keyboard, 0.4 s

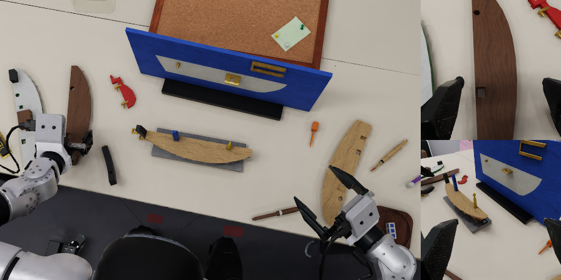R 186 773 127, -63 17 76, 77 -1 64, 81. L -288 895 261, 9 67 74, 100 -5 -7, 70. Camera 940, 0 96 26, 100 0 0

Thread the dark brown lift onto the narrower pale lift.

R> f1 s1 L> a2 f2 k1 q2 j1 x1
